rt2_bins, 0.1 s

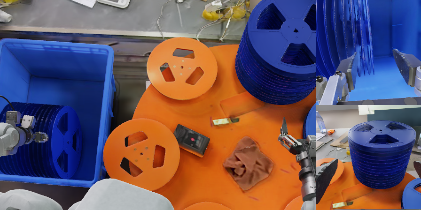R 539 -315 398, 92 29 -27, 29 -96 -3, 100. L 331 531 -55, 32 -7 -94, 26 -95 16, 47. Camera -24 -82 1567, 36 13 -92, 34 -94 0

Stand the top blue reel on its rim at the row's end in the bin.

0 128 128 128 128 128 128 0 123 129 143 128 128 128 103
